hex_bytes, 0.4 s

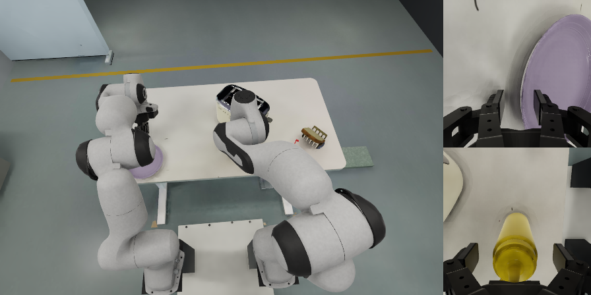R 59 899 498, -1 100 0, 6 0 -100, 78. L -408 1006 586, 3 79 -61, 4 -61 -79, 32. Camera 1036, -2 88 48, 100 2 0

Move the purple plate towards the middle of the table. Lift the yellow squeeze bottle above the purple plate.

8047F97F580080C80B9AB8007FD8007F97F5804FF5
